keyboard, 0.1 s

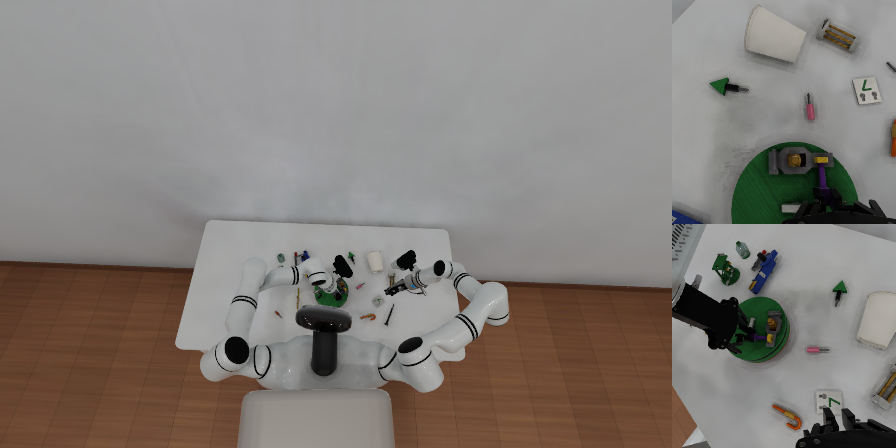R 225 1323 472, -44 89 11, 70 26 67, 13. L 23 1392 483, 22 97 13, 51 0 -86, 11. Camera 1473, 1 86 50, 100 -1 0

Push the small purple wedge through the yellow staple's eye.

L> d3 w2 x11
